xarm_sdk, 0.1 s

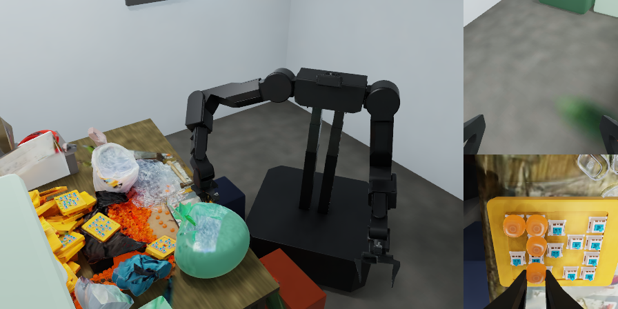R 380 -439 49, -1 0 -100, 79 -62 0, 16. L 609 279 78, 83 9 -55, 1 -99 -15, 99. Base. Camera 1624 99 1222, -78 -26 -56, -32 95 0
right.set_servo_cartesian([379.8, -438.8, 49.2, -179.7, 0.3, 51.9])
right.set_gripper_position(133)
left.set_servo_cartesian([609.3, 279.4, 78.1, -164.5, -55.4, -12.5])
left.set_gripper_position(845)
base.move(0.0, 0.0, 0.0)

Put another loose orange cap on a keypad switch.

right.set_servo_cartesian([379.8, -441.3, 47.8, -180.0, 0.7, 52.0])
right.set_gripper_position(109)
left.set_servo_cartesian([609.3, 279.4, 78.0, -164.5, -55.3, -12.4])
